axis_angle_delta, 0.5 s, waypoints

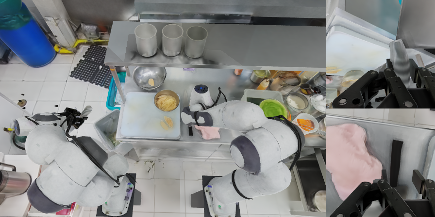R 382 -145 102, -11 -3 -99, -11 99 -2, 45. L 351 502 223, 51 -44 -74, 76 63 14, 29. Camera -97 39 1218, 46 1 -89, 3 -100 1

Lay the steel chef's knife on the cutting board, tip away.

right position: 0.5 0.5 0.0; rotation: 0.54 0.03 -0.84 2.5; gripper: 4.5
left position: -12.3 12.4 -7.6; rotation: -0.04 0.30 0.95 28.1; gripper: 0.0
